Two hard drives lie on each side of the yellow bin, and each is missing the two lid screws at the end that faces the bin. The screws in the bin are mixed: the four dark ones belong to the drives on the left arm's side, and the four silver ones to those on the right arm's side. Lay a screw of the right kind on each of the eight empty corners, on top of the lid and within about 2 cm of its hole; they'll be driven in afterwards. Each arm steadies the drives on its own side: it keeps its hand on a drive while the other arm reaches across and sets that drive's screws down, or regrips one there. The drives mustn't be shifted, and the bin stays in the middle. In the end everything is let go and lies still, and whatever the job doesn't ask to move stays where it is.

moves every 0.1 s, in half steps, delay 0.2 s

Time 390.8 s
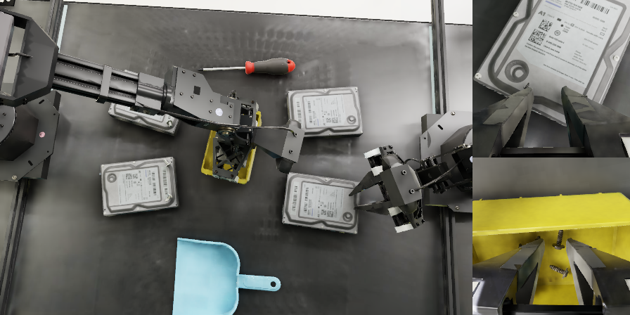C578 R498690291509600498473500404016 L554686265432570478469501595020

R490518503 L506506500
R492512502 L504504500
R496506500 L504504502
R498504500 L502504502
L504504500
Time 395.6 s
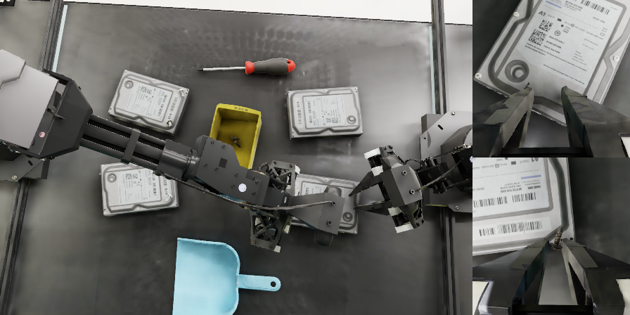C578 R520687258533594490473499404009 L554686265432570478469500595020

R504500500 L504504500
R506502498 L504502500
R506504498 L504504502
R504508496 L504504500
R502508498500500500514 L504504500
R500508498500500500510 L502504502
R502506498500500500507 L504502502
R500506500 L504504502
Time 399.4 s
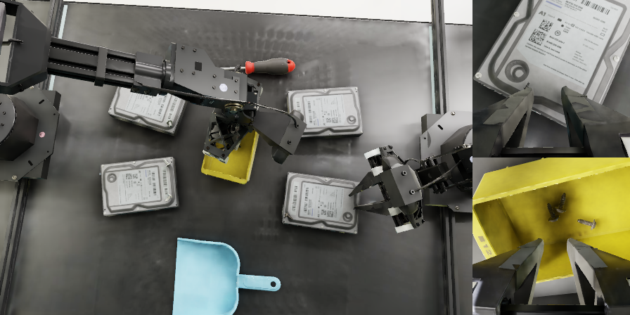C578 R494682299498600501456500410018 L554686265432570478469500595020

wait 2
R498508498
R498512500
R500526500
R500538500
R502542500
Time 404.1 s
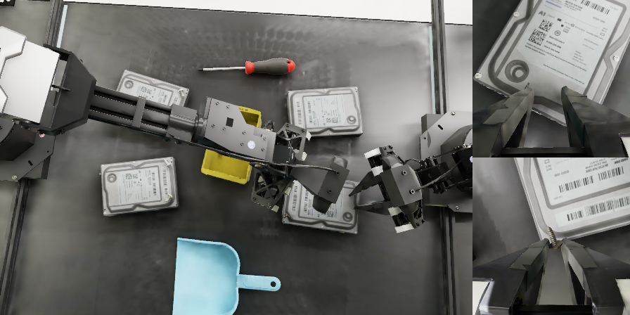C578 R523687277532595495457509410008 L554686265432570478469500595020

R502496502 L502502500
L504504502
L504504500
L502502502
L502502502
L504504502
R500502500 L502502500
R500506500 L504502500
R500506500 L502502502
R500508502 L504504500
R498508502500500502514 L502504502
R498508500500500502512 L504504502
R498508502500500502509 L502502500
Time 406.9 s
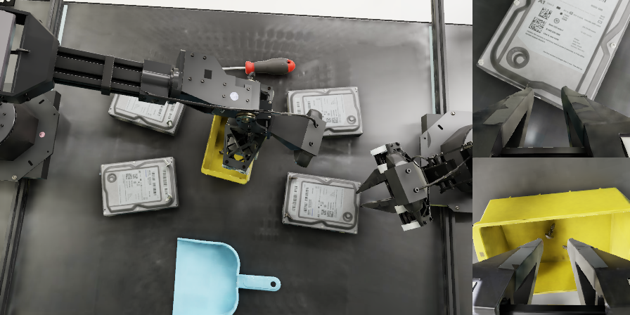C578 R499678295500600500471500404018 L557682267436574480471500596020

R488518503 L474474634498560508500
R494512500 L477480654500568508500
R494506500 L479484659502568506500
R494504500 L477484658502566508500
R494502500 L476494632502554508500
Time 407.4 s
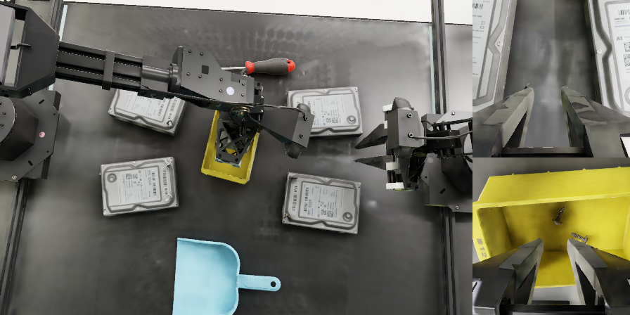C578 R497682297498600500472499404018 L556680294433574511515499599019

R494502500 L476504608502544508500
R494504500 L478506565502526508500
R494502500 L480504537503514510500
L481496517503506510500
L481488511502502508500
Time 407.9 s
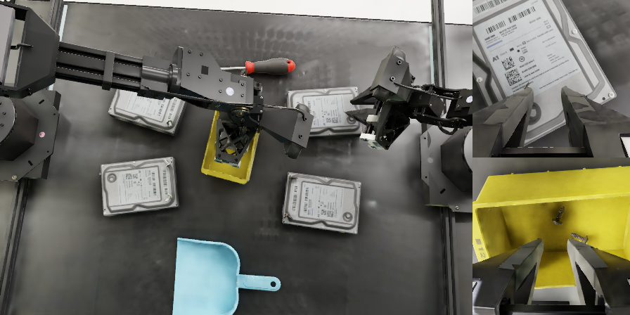C578 R497682297498600500472499404018 L554684312439574529542499591019

L484486509502500508500
L484486509504500506500
L484484509504500508500
L484484509504500508500
L486486507502500506500
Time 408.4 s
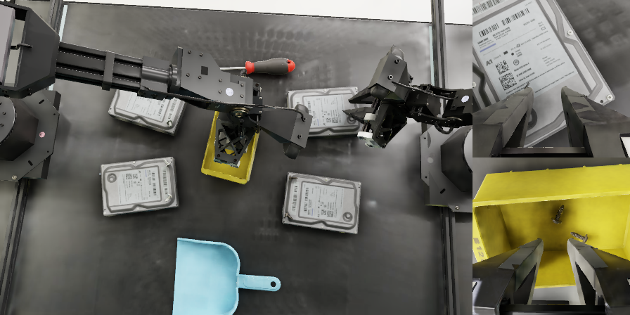C578 R496683297497600500472499404018 L554684313439573530544499590019

L490490505
L494494502
L498496500
hold
hold
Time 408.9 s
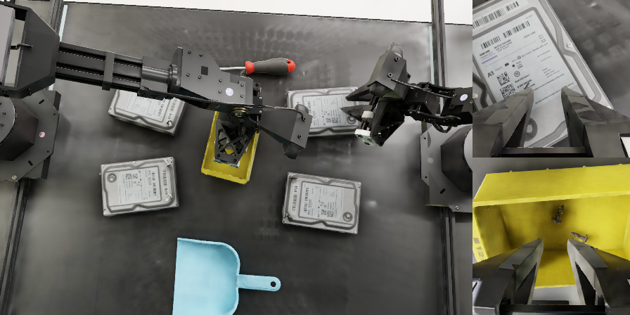C578 R496683297497600500472499404018 L552683314437572531543500590019

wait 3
R500504498 L502502500
R500512498 L506506498
R498528496 L510512495
R498542492 L516518493
R498552492 L521524489
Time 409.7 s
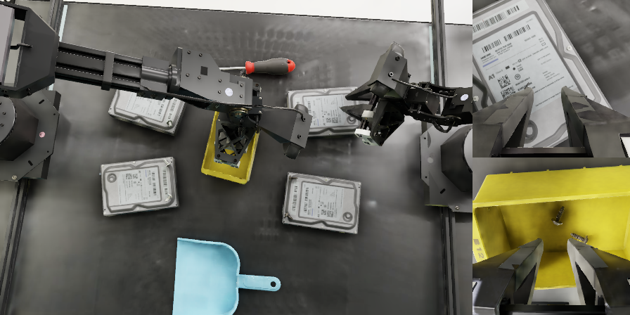C578 R496683297498600500472500404018 L552682314436570531544500590019

R496562492 L523526489
R496554494 L521524489
R494548494 L519522491
R494534494 L518518491
R494528494 L514514493
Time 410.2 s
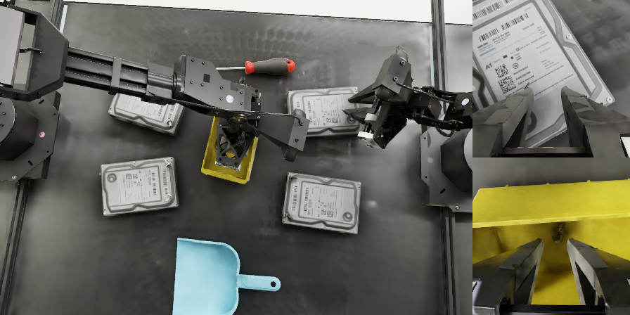C578 R497690296500600500473500404018 L554685313436570532544500590019

R494522494 L512512493
R494520494 L512512493
R492520494 L512512493
R492520494 L512512493
R496514494 L508508496
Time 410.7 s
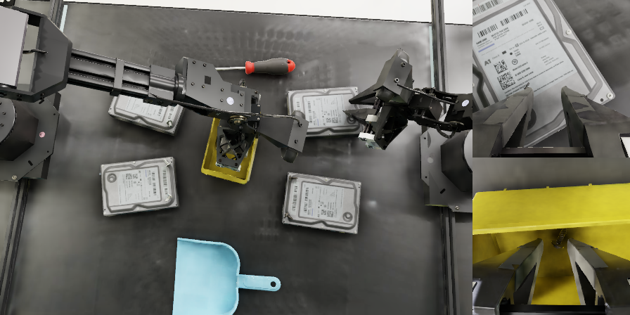C578 R497691296499600500473500404018 L555685313436570532544500590019

R496510498 L504504498
R498504498 L504504498
L504504498
L504504498
L502502498
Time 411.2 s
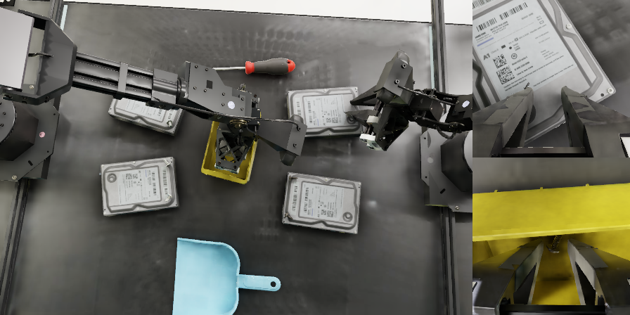C578 R496693296497600500472499404018 L555686313436570531544500590019

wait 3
R500500500500500500481 L502502500
R500500500500500500481 L504504498
R500480500500500500492 L504504498
R498460500500500500492 L504504498
R512426505500500494492 L504504498
R533390508501500486492 L504506498
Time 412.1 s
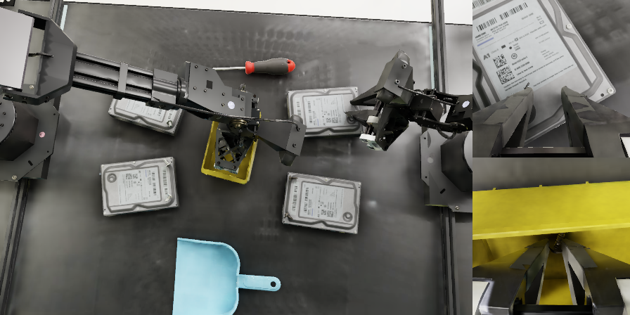C578 R495693296495600500472499404008 L555686313436570531544500590019

R573384516500500470492 L504504498
R601392522500500462492 L504504498
R622432527499500456492 L504504498
R634466534501500452492 L504504498
R620510533502500458492 L504504498
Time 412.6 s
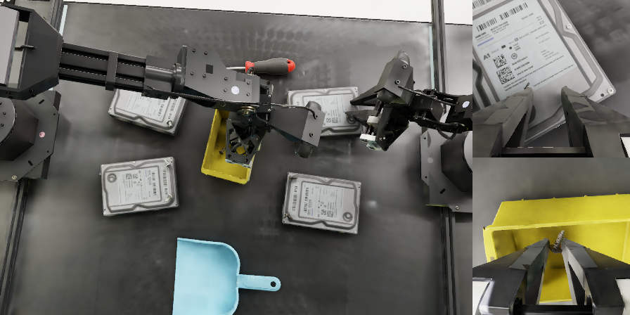C578 R508676297512599500472503404008 L555686313436570531544500590019

R604526528500500464492 L504504498
R567532522501500476492 L504504498
R541532516501500486492 L504504498
R523520513502500492492 L504504498
R517508509502500492492
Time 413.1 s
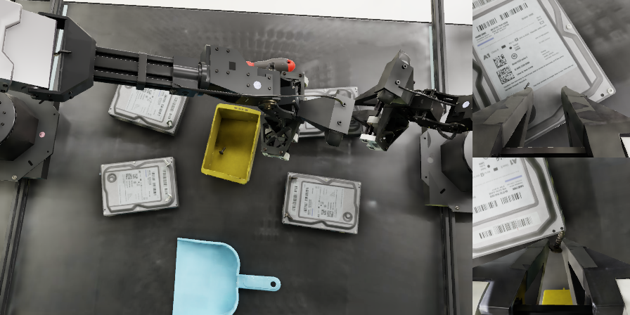C578 R526685300531595500474508404008 L555686313436570532544500590019

R513496509502500494492
R509492510 L504504498
R504494508
R506492508
R506492508 L504504498
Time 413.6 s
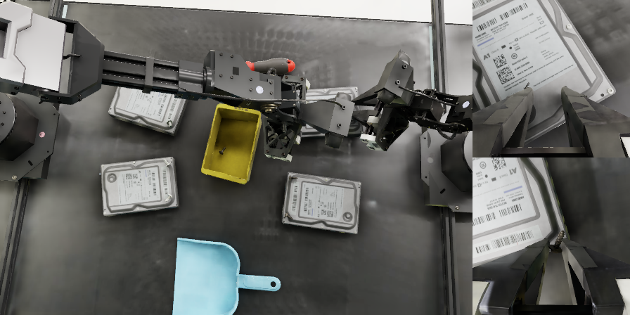C578 R527687300533594500474509404008 L555686313436570532544500590019

R504490508 L504504498
R506490508
R504490508
R506490506 L504504498
R506492504 L504504498
R504494500 L502502498
R504494500
R502496500 L502504498
L502504498
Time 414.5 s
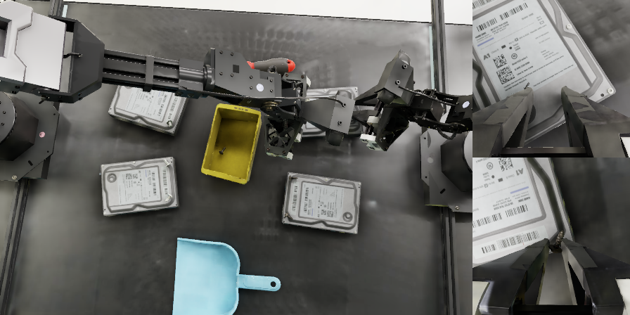C578 R527687301534594500474510404008 L555686313436570532544500590019

L504504498
L502502498
R498500502
R498502502 L504504498
L502504498
R498502502 L502504498
R496504502498500500516 L504504498
R496504502498500500516
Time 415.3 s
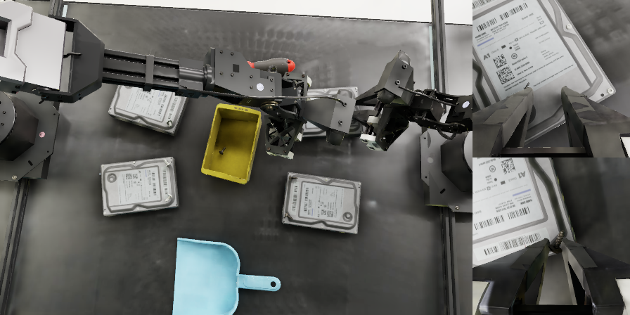C578 R528687302534594500474510404008 L555686313436570532544500590019

R496504498498500502512 L504504498
R494504498 L504504498
R494504496
R496504498
R496504498
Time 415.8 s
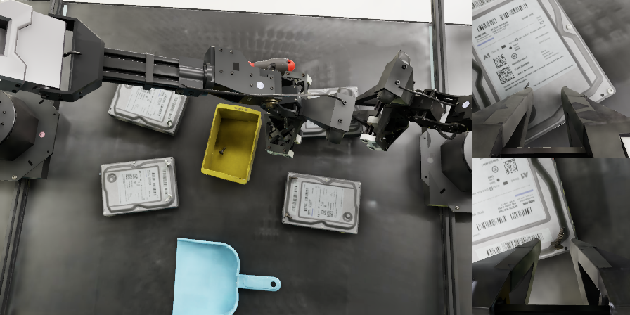C578 R528687302535594500474509404022 L555686313436570532544500590019

R496486498
R496466498
R478440495500494506500
R463416490499488510500
R431424480497480522500 L502502498
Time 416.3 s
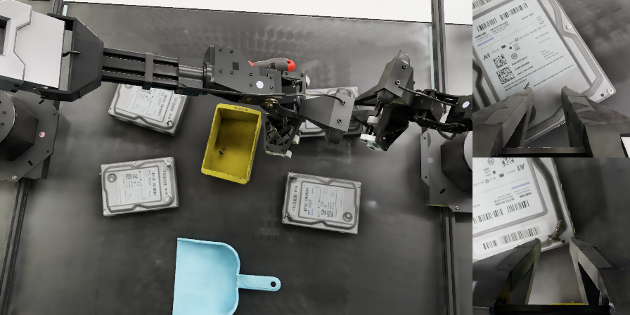C578 R526686302532595500474508404022 L555686313436570532544500590019

R402450468496474532500 L502502498
R380478461496470540500 L504504498
R369492458497470544500 L506506498
R380510465496472542500 L506506498
R392522470496474536500 L506506498
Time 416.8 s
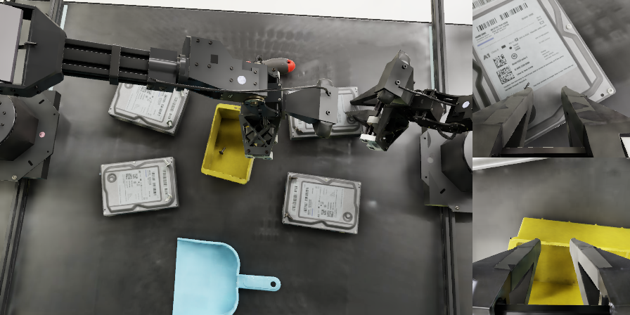C578 R505675297507600501494502400022 L555686313436570532544500590019

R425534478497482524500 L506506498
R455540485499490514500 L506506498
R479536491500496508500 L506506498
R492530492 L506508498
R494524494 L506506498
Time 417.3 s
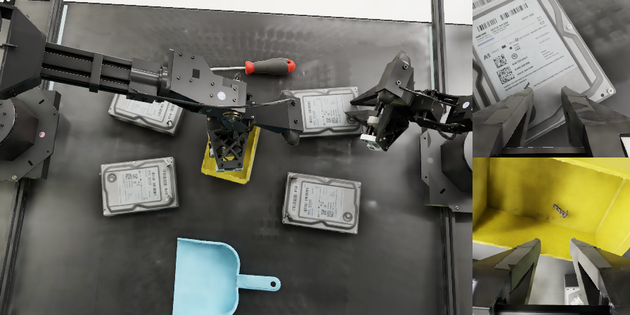C578 R490679293490599500506500400022 L555686313436570532544500590019

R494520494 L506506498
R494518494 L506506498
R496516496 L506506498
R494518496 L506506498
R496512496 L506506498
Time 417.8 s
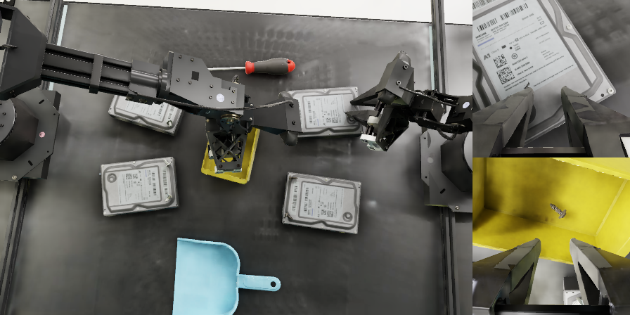C578 R490681293490599500506500400022 L555686313435569532544500590019

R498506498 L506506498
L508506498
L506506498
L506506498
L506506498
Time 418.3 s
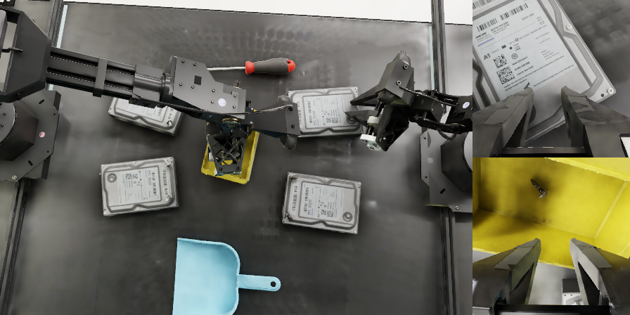C578 R489683292488599500506501400022 L555686313435569532544500590019

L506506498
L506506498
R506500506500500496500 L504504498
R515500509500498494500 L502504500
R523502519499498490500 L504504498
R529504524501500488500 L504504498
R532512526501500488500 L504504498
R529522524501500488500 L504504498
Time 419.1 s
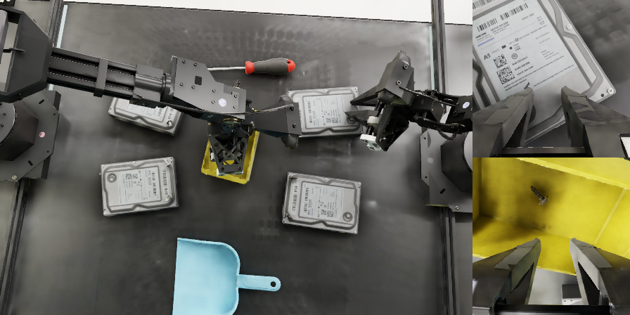C578 R491683293491600500507500400022 L555686313436570532544500590019

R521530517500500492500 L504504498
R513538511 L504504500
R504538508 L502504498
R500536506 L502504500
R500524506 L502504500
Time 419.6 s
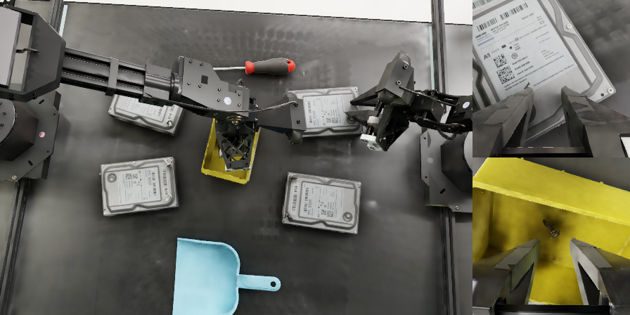C578 R495689295497600500507501400022 L555686313436570532544500590019

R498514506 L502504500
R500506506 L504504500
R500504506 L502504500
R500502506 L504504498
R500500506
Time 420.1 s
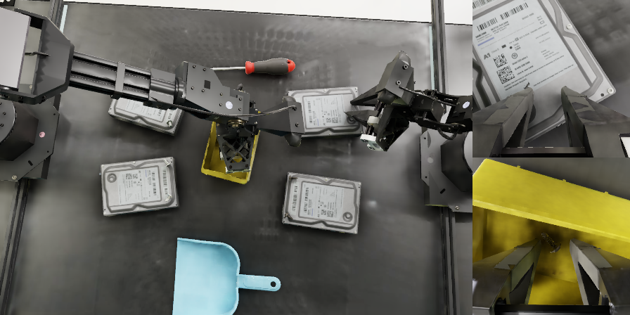C578 R495693295497600500507501400022 L555686313436570532544500590019

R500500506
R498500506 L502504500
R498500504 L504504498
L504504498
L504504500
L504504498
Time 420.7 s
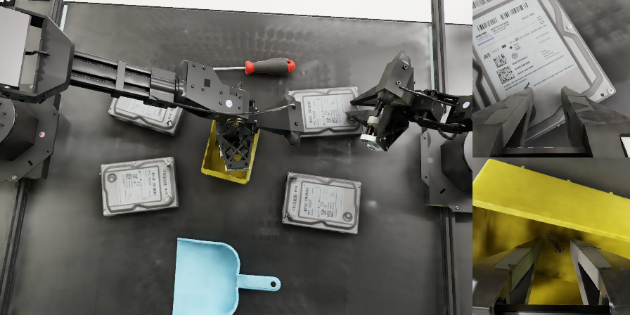C578 R495694296496600500507500400022 L555686313436570532544500590019

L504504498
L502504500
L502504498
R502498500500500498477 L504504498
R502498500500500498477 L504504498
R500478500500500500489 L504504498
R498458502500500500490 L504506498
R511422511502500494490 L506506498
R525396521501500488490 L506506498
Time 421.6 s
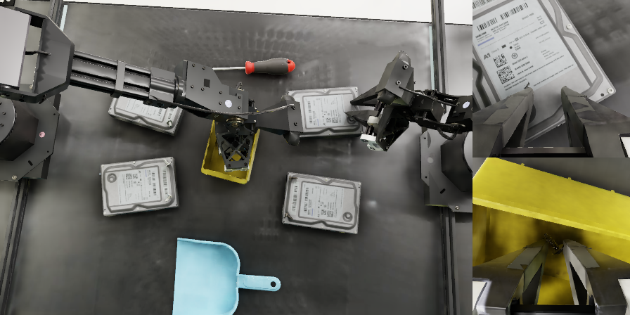C578 R494692296495600500507500400011 L555686313436570532544500590019

R558394541503500476490 L504506498
R582406559504500470490 L506506498
R605438576506500464490 L504506498
R617468583506500460490 L506506498
R615504579506498462490 L506506498
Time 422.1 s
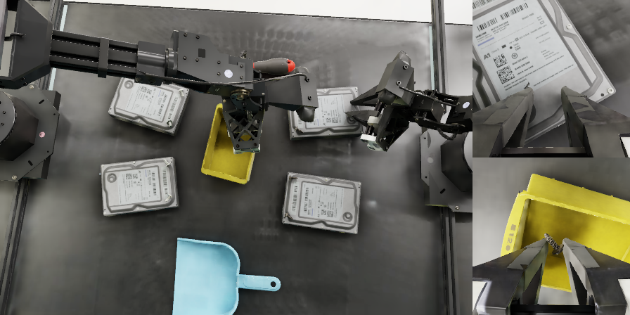C578 R503677303507600501506501400010 L555686313435570532544500590019

R606528572504498466490 L506506498
R581540549502500474490 L506506498
R560546533503500482490 L506506498
R535544514501500490490 L506506498
R520538501502502494490 L506506498
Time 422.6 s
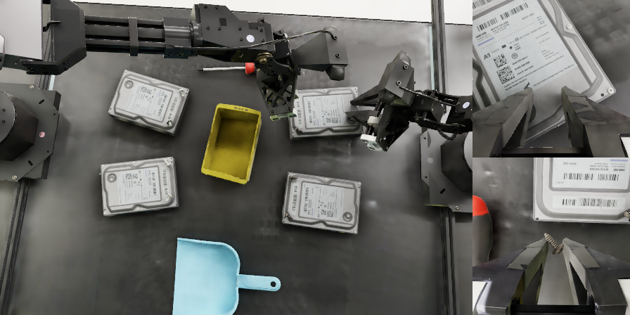C578 R523680319530595504508502400010 L555686313435570532544500590019

R514522499 L506506498
R508514498 L506506498
R504510498 L506506498
R504508496 L506506498
R502508496 L506506498
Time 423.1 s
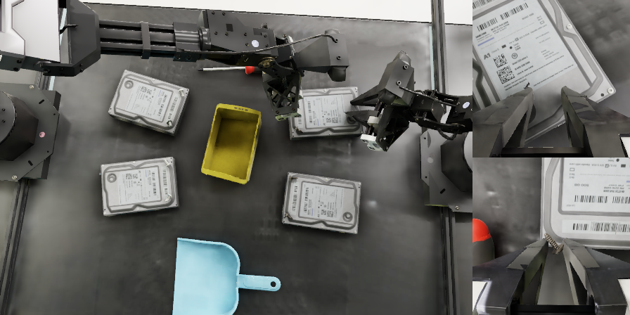C578 R526685320534594505508502400010 L555686313435570532544500590019

R504506496 L506506498
R502504496 L506506498
R502504498 L506506498
L506506498
R502498498 L506506498
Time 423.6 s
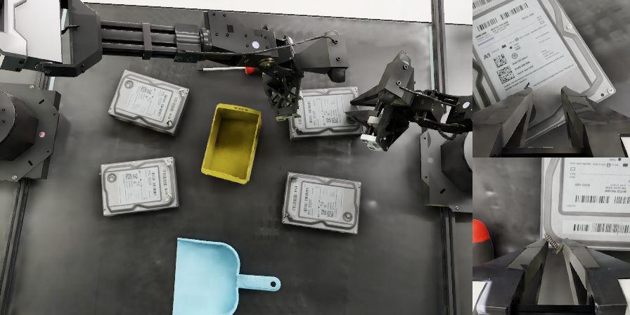C578 R526686320533594505508502400010 L555686313435570532544500590019

L506506498
L506506498
L506506498
L506506498
L506506498
L506506498
L506506498
R500504500 L506506498
R500508500 L506506498
R500510500 L506506498
R498510500 L506506498
R496510500498500502514 L506506498
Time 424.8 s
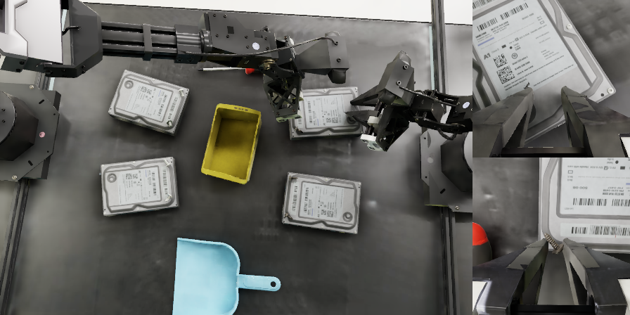C578 R527686320534594505507502400010 L555686313435570532544500590019

R496508500498500500511 L506506498
R496508502500498500508 L506506498
R498506502 L506506498
R498502502 L506506498
L506506498
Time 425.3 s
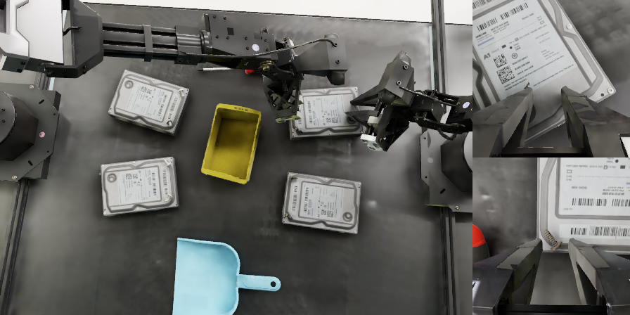C578 R527687320534594505507502400020 L555686313435570532544500590019

R498484498 L506506498
R498466500 L506506498
R500430500 L506506498
R506394502 L506506498
R504358496500500492540 L506506498
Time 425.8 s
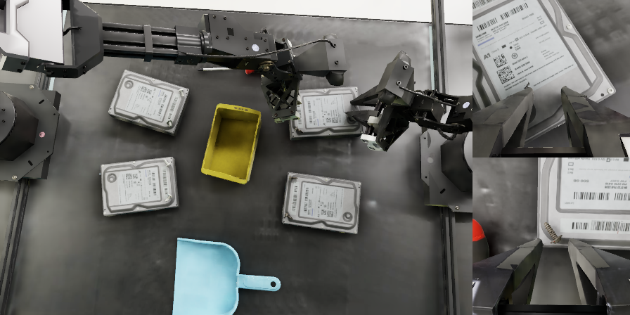C578 R525687320531595504507502400020 L555686313435570532544500590019

R493346488499502490540 L506506498
R465354476501504488535 L506494498
R444366463501504486516 L506484498
R407384449501508486506 L504466498500500498540
R382396443501508486500 L496446502500500502540
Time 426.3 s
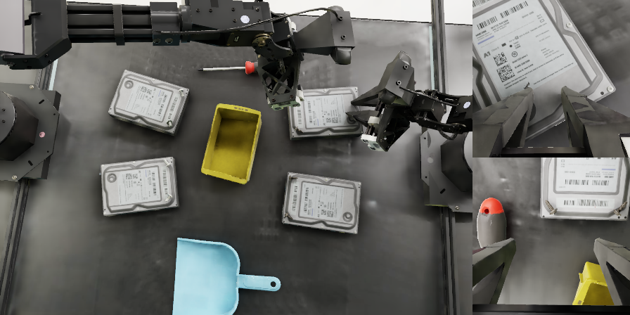C578 R520662317534594504506502400066 L557686312437572531544500590019

R352412441499510484500 L490428505502500506535
R332426442499510484500 L484416509502502508515
R317456447499508484500 L483412511502502508505
R311480449499510484500 L481410511502502508500
R313516457499510486500 L481416509502500508500
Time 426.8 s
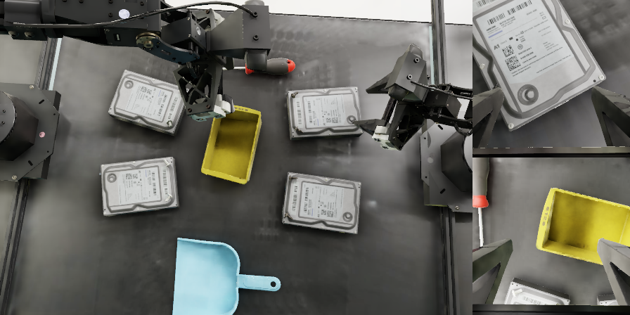C578 R487644305544590501500501400067 L559676311440574530543499590067

R320536464497508488500 L482422509502502508500
R340558473497508490500 L482438509502502508500
R358568478498506492500 L483450511503502510500
R391568484498506494500 L482462509503502510500
R415566489500506496500 L483466511503502510500
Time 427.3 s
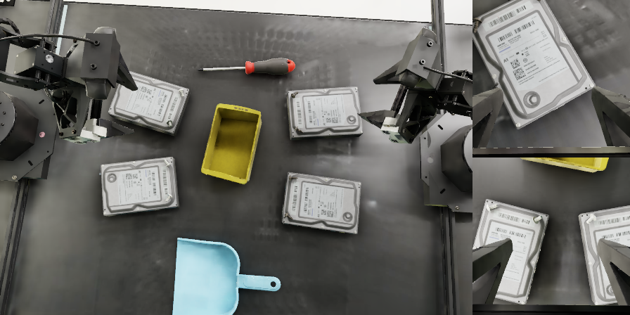C578 R449650298554584497494500400067 L559667311440574529543499590067

R450548493 L483470511505502510500
R476530495 L483470511505502510500
R492518498 L483470511505502510500
R498514500 L483470511503502510500
R500510500 L486478509502502508500
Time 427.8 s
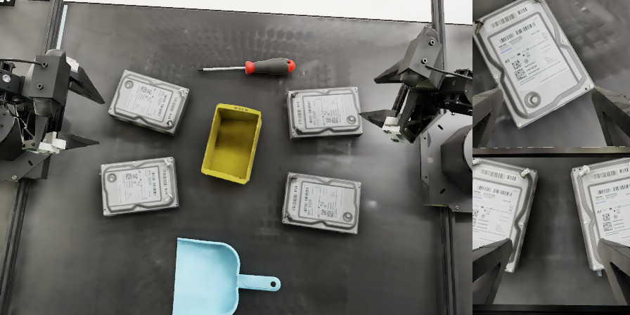C578 R437657297557582495491500400067 L558665311439573530543499590067

R500510500 L492488506
R500512500 L496494504
R502510500 L498496502
R502506500
hold
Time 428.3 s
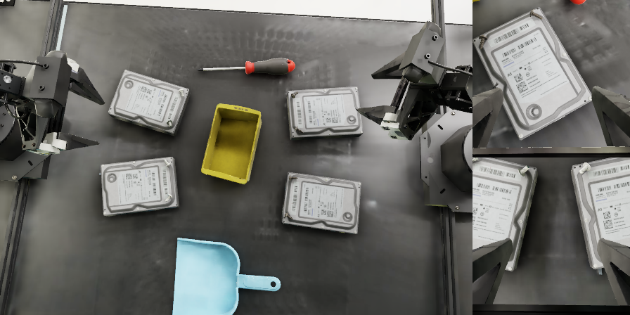C578 R437658297556583495491500400067 L556663312437571531543499590067

hold
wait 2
R504504496 L490502495500496498500
R507508490498504498500 L479502489502494498500
R513520477498510496460 L454506475504486496460
R518530469500514496460 L432508462506474494460
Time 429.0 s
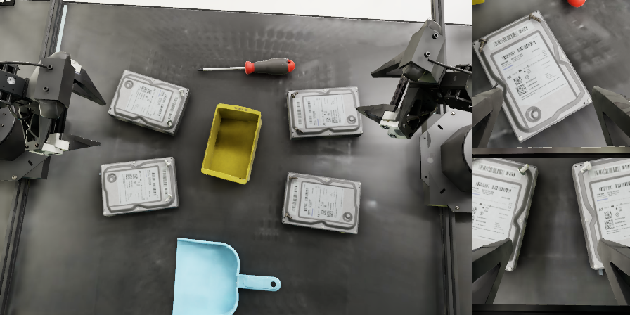C578 R438659296556583495491500400067 L555663312437571531544500590067

R519540455500520494465 L405508449510464491467
R519546449500524492484 L391510444510462491487
R515552443499524490495 L372512431512456491500
R510554439499526490500 L361512426512454491500
R500554436497528490500 L351512421511450489500
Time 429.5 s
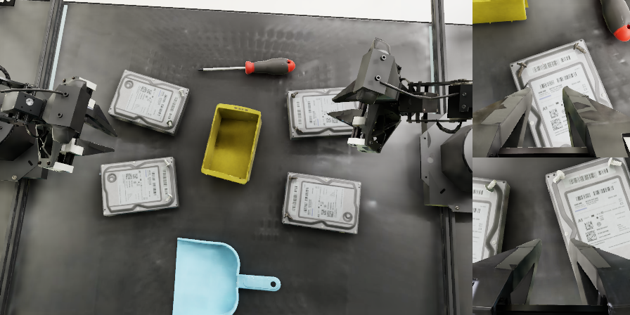C578 R442666289558581488480500402021 L538664304436573522526494596021

R494552438497526488500 L347512419511450489500
R487548443495524490500 L345512417509452489500
R483544445497524490500 L345512413507454490500
R479536455498520492500 L349510415505456490500
R478528463496518492500 L355506416506458492500
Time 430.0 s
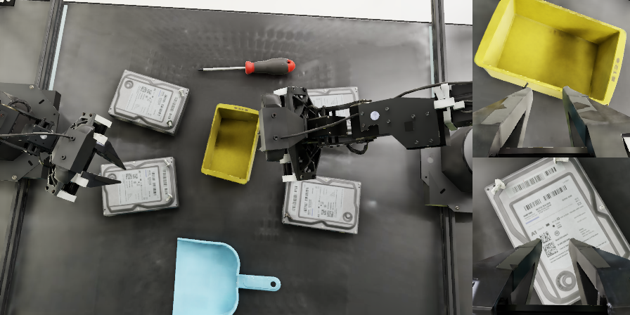C578 R441679275560575474459501409020 L502668287438578504484483597021

R481520475496512494500 L367504422506460492500
R485514483498510496500 L377500425506462494500
R489508491500506498500 L396506436504466494500
R494504498 L411510443504470496500
R494502502 L437514456502478498500
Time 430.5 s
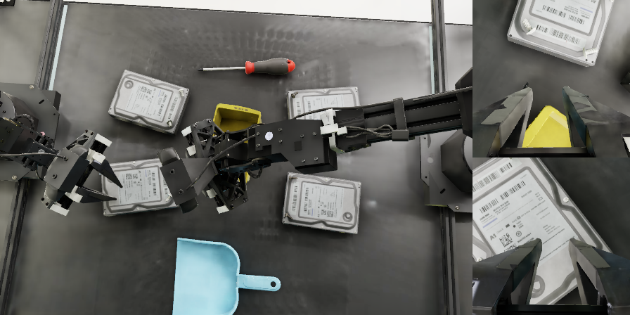C578 R438683269560573467451500413020 L473673274445583491455480587021

R496502502 L456514465502484500500
R496502502 L477504475500492502500
R496500502 L489494483
L497484484
L497478484498496504500
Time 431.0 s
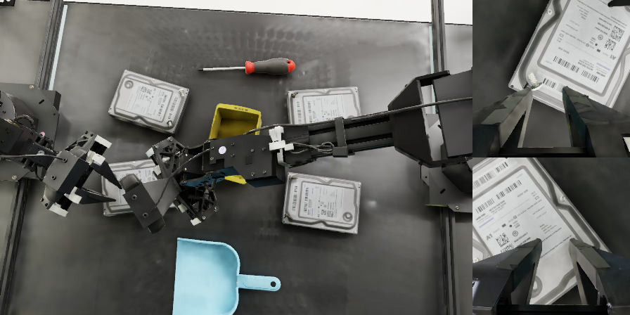C578 R438683269560573467451500413020 L464680269449585487446480582021

L499476484
L499476484
L499478486
L499476488
L498478492
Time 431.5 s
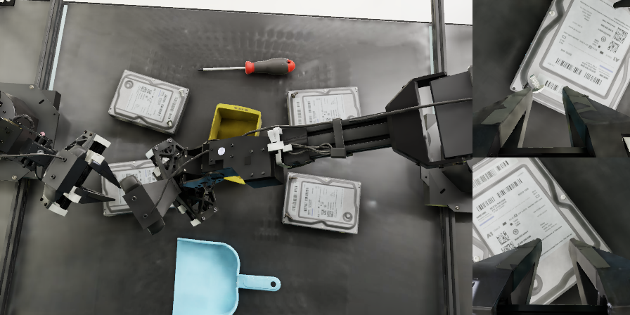C578 R438683269560573467451500413020 L464680268449585486446481582021

L498478496
L498480500
L498484502
L498490502
L500496502
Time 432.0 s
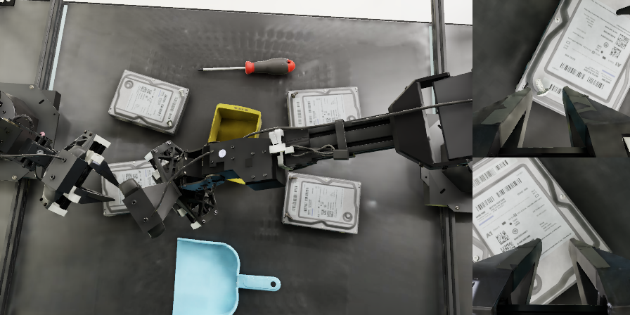C578 R438683269560573467451500413020 L464679267448584486445480581021

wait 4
R498502502 L500502502
R496504502 L500502500500500502500
R492510504 L500512498500498502500
R488514507 L500516498
R486518509 L502530498
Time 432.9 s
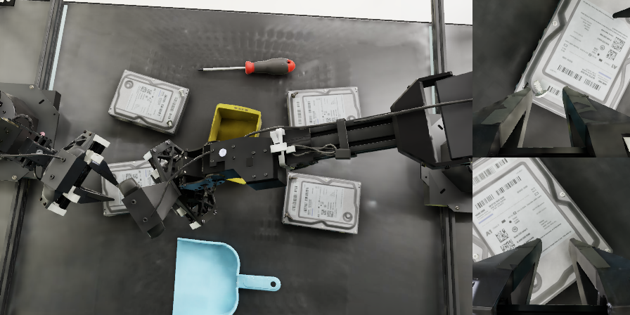C578 R437684270560572467451501413020 L463677267447583485445479581021

R484518509 L504540498500500500500
R484518509 L506548500
R486518509 L508556500
R490512507 L510558497502498492500
R494508504 L510556499502500492500
